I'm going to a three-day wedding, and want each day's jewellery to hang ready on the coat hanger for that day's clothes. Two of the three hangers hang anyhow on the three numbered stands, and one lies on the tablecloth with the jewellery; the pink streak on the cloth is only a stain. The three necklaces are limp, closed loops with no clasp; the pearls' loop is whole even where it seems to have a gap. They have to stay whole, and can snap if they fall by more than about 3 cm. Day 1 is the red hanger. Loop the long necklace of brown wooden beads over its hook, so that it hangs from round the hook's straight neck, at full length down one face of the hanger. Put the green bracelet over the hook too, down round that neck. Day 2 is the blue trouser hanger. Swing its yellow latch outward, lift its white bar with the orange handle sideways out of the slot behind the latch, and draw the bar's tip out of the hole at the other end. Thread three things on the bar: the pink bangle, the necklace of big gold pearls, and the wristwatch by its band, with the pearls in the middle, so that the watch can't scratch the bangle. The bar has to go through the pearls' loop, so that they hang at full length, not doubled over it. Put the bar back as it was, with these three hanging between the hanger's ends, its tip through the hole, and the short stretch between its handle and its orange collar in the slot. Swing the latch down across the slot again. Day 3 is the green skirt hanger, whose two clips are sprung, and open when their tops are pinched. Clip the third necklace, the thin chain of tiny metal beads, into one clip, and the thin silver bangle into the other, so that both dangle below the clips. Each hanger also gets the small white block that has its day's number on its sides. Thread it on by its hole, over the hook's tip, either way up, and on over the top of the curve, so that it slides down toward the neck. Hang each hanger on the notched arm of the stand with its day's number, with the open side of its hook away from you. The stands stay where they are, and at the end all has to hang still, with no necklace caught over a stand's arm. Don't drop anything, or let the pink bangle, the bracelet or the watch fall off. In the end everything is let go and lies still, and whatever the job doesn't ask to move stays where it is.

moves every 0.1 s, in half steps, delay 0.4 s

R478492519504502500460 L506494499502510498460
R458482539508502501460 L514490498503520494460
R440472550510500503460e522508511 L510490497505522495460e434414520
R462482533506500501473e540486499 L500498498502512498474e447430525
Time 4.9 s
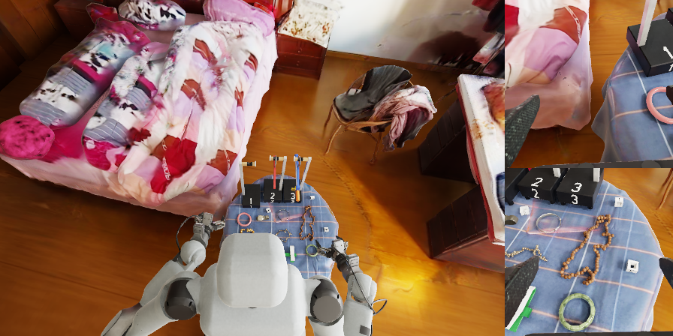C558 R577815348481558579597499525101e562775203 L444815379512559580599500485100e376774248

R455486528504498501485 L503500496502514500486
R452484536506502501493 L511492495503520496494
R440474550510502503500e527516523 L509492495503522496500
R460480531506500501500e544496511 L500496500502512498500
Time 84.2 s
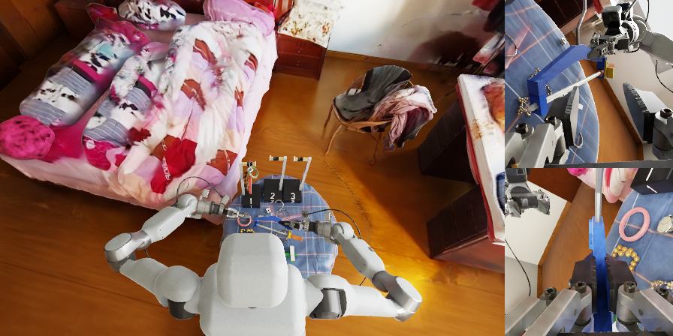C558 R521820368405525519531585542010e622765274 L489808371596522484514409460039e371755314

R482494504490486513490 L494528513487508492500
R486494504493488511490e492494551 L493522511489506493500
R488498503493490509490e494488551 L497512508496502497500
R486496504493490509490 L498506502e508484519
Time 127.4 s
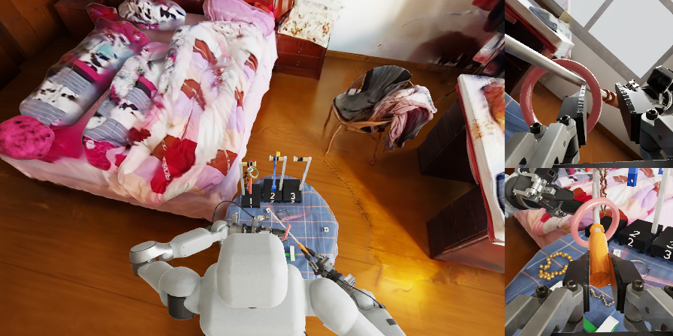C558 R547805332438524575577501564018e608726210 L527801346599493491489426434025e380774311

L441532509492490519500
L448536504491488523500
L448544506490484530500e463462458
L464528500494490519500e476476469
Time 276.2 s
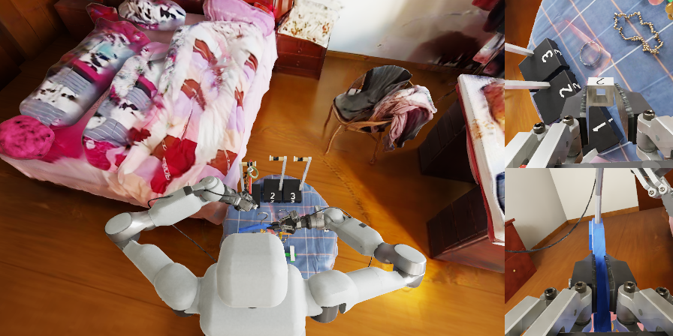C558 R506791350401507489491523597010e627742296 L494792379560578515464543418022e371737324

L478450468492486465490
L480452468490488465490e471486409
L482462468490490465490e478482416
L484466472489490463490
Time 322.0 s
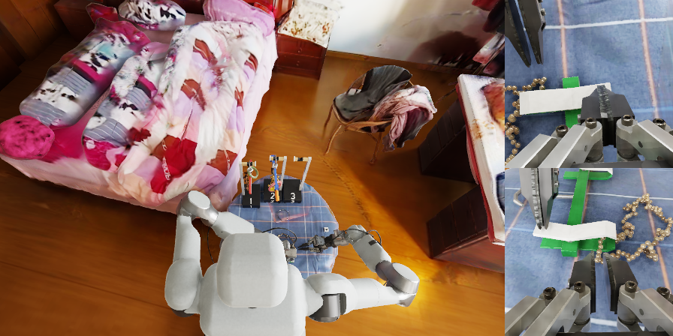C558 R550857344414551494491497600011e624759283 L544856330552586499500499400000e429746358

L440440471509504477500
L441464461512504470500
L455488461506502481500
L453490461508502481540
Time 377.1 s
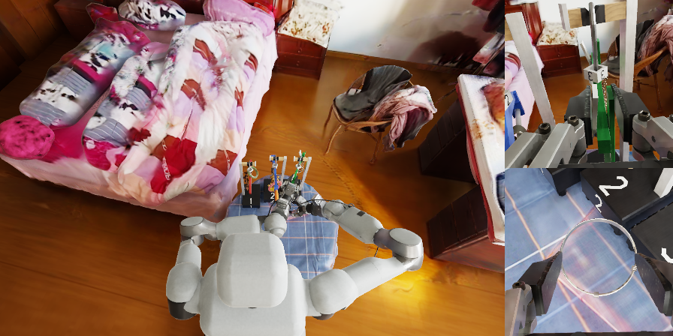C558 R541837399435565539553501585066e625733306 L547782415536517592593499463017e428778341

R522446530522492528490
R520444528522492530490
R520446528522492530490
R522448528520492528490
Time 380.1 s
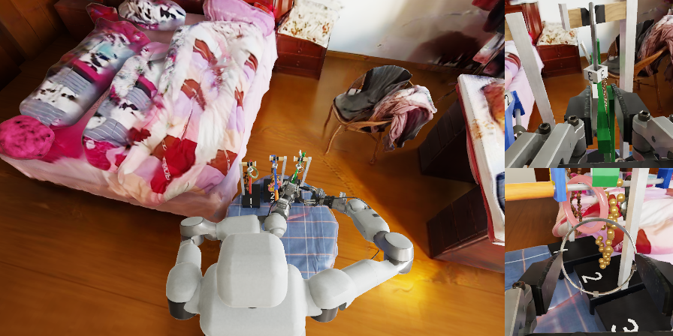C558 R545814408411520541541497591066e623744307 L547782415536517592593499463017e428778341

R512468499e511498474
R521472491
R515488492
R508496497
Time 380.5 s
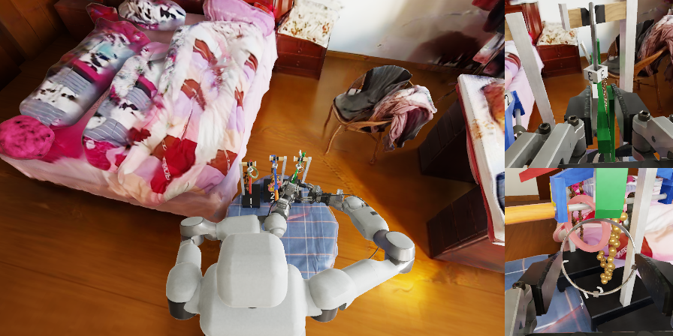C558 R542808410411519541541496591066e623743306 L547782415536517592593499463017e428778341

hold
hold
hold
hold
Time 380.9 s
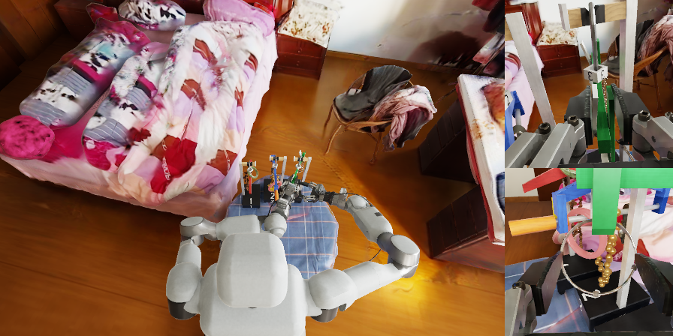C558 R545805409411519541541496591066e625742303 L547782415536517592593499463017e428778341

L498500500500500498514
L494500501500500498509
L492498503500500500517
L492494503502500500509
L495492505502500498517
L497490504502500498513
L498490502502500498509
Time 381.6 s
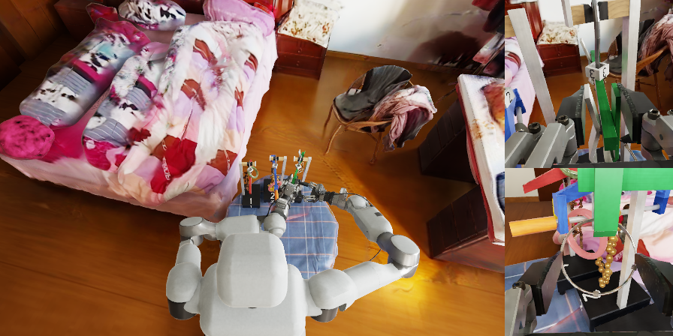C558 R545804409411519541541496591066e625742303 L546783415536518592593499463030e427778340

L500488502
L500488502
L500488502
L500488502
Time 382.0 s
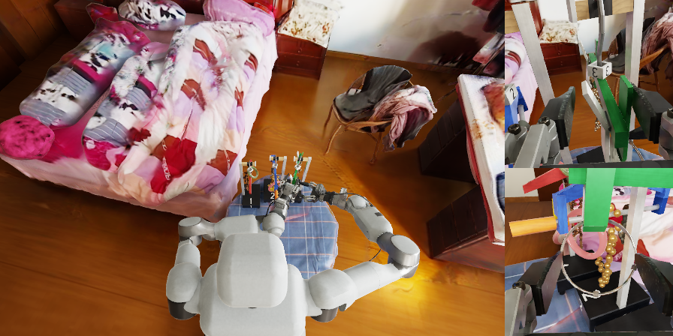C558 R545804409411519541541496591066e625742303 L545784416536518591593499463047e426778340

L502488502
L502488502
L502490502
L502490502
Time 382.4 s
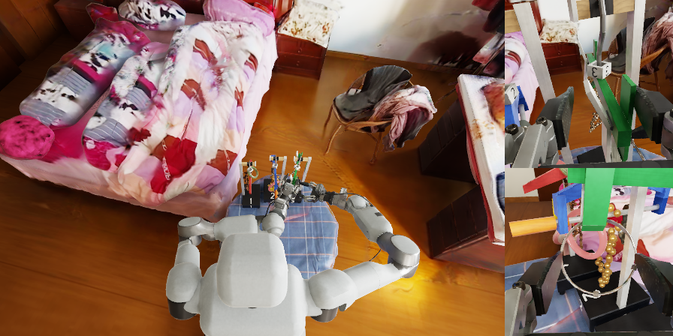C558 R545804409411519541541496591066e625742303 L545784416536518591593499463047e425778340

L502490502
L502492502
L502494500
L502496500
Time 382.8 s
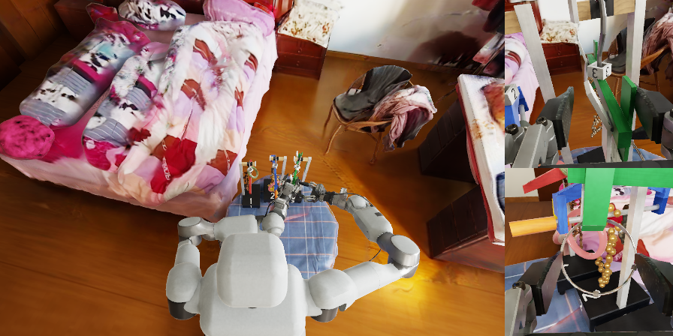C558 R545804409411519541541496591066e625742303 L544783416536518591593499463047e425778340

hold
hold
hold
hold
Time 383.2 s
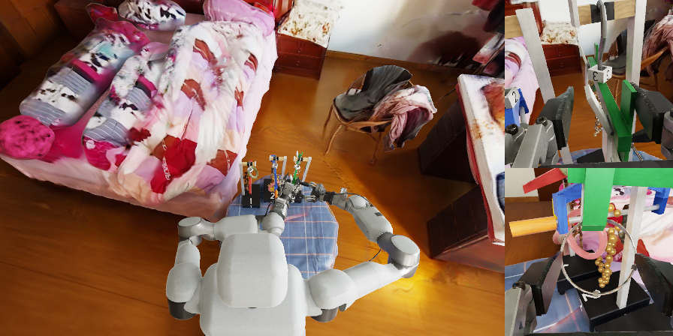C558 R545804409411519541541496591066e625742303 L545782416536517592593498463047e425778340

hold
hold
hold
hold
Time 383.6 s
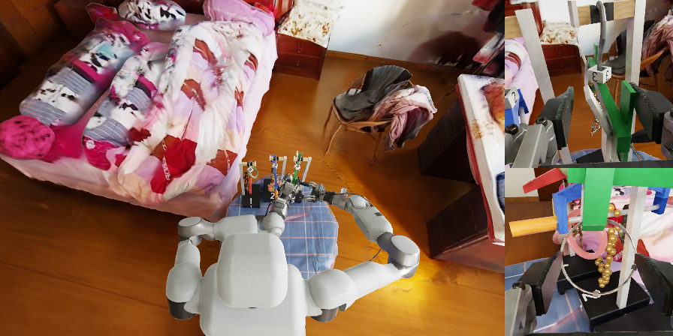C558 R545804409411519541541496591066e625742303 L545782416536517592593498463047e426778340

hold
hold
hold
hold
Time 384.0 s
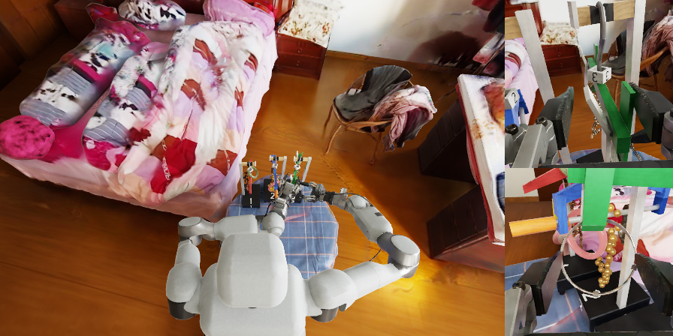C558 R545804409411519541541496591066e625742303 L545782416536517592593498463047e426778340

hold
hold
hold
hold
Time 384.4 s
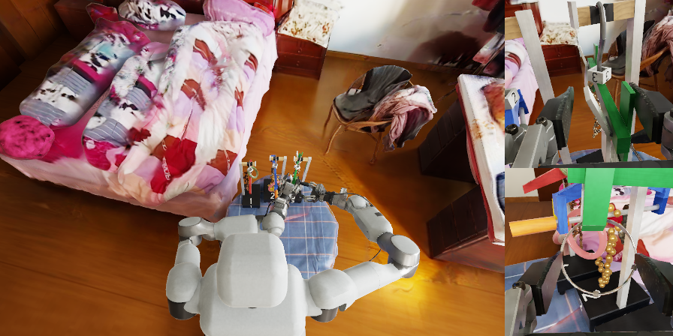C558 R545804409411519541541496591066e625742303 L545782416536517592593498463047e426778340

hold
hold
hold
hold
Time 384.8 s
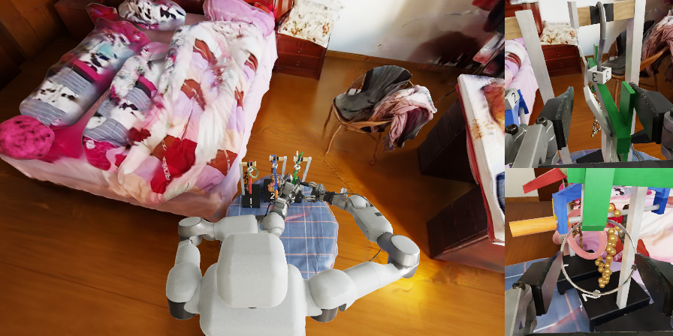C558 R545804409411519541541496591066e625742303 L545782416536517592593498463047e426778340

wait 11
R500500500500500500529
R500500500500500500529
R500500500500500500526
R500500500500500500510
hold
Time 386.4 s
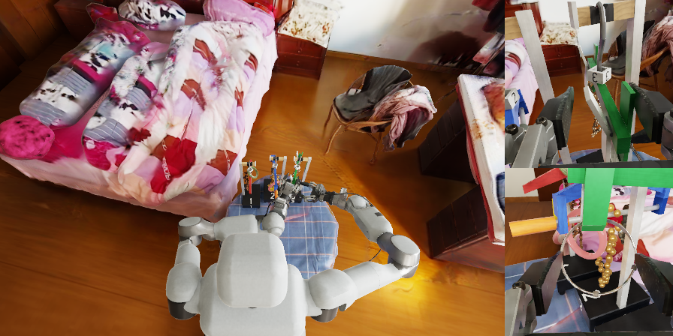C558 R545804409411519541541496591067e625742303 L545782416536517592593498463047e426778340

hold
hold
hold
hold
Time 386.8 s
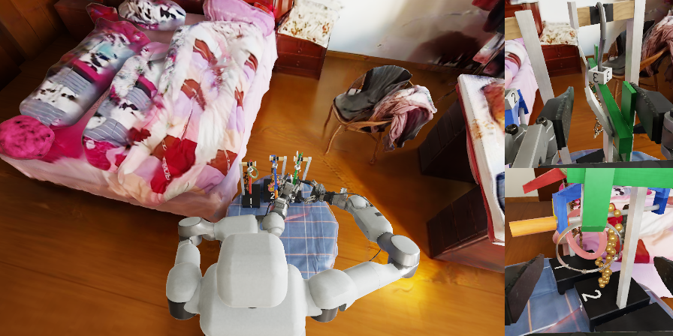C558 R545804409411519541541496591094e625742303 L545782416536517592593498463047e426778340

hold
R525494487 L496498486
R551488476 L493494473
R573484471 L491496463
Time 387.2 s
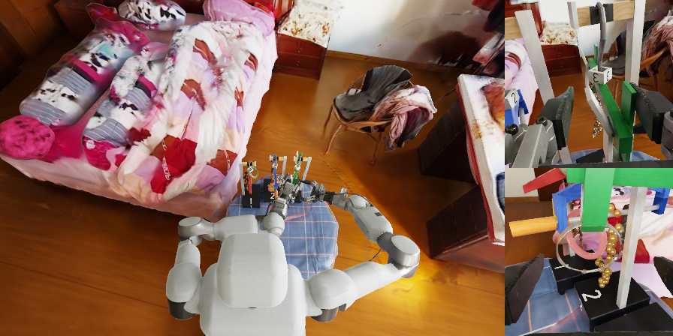C558 R545804409411519541541496591094e625742302 L545782416536517592593498463047e425778340

R550492480 L495502474
R546488478 L485500462
R550480468 L473496445
R564476464e516488452 L469494429
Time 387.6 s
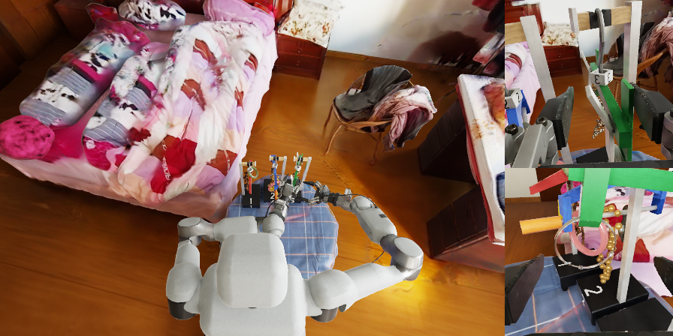C558 R552802405410519540540496591094e627740299 L544780412536516592593498464047e425779339

R541486475e510496465 L482496450
R537484473 L473500457498508500500e458518467
R546478464 L454502455498512502500e430514458
R562472460 L439506449496510500500
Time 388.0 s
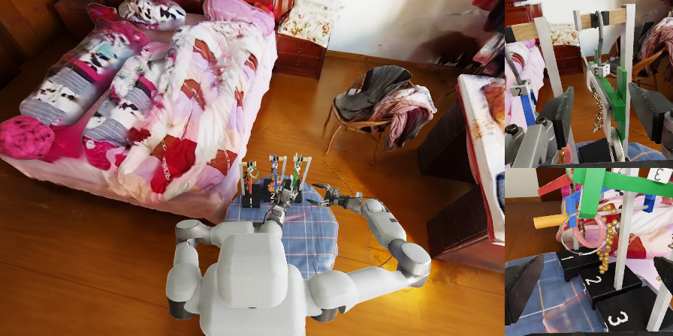C558 R563798399411519541541496591094e629737293 L539779403536516592593499464047e420780337

R539482473 L461500464498508500500
R539484473 L460502467498510500500
R546478464 L447506464496514500500
R560472460 L435508460496514500500
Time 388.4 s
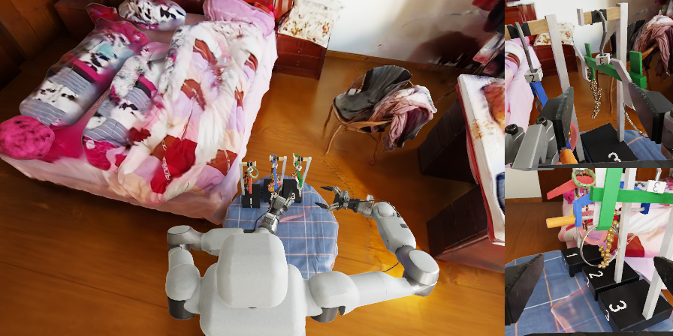C558 R571794393411519540541496591094e631735287 L532779394541517589591499458047e410781331

R541482475 L458506471496510500500e433478460
R519494492 L458506469496510502500e432472454
L445504464498514500500
L431506462498516500500
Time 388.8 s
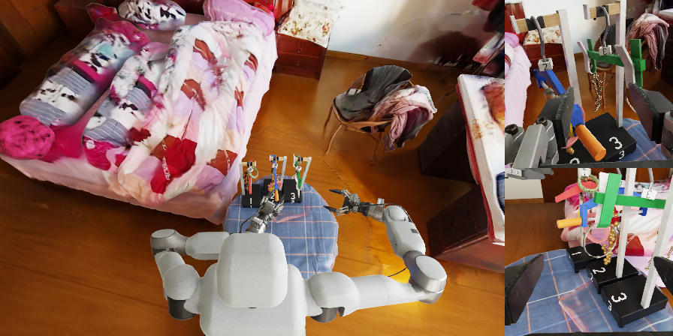C558 R580789386410519540540496591094e632731282 L522779388549519585587498451047e395776325

L452508474496510502500
L454506473496508502500
L447504464496514500500
L435508466496514502500
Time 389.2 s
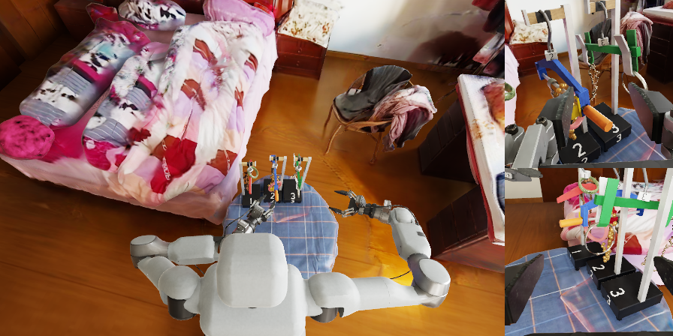C558 R582788385411519541541496591094e632730280 L512780381557520580582498442047e379768315

L453508476498508502500
L461506479498506502500
L467506476498508500500
L466508482496508500500
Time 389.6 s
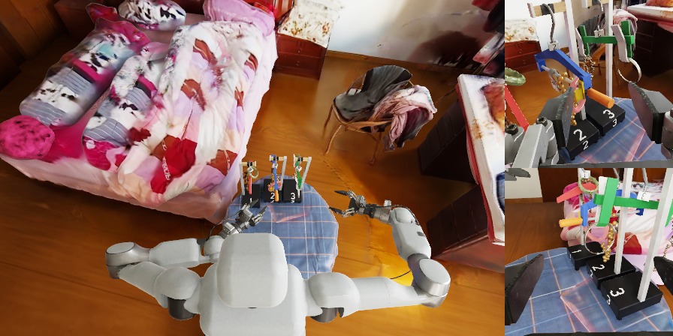C558 R582788385411519541541496591094e632730280 L501780375564522574576497435047e365753303

L472508483496506502500
L476504489498504502500
L483500490
L485502494500502500500
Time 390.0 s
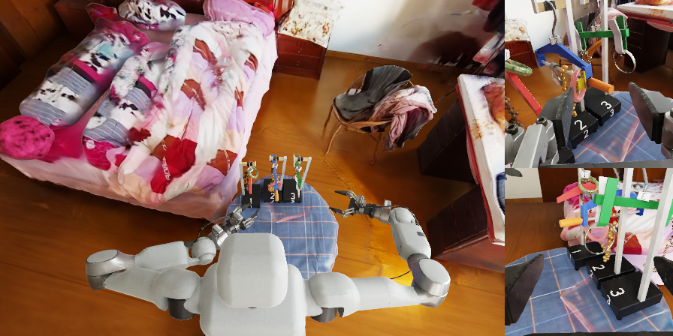C558 R582788385411519541541496591094e632730280 L496781371567523570573496431047e359744294

L487504492
L487506492498502500500
L487508492
L487506494498502500500
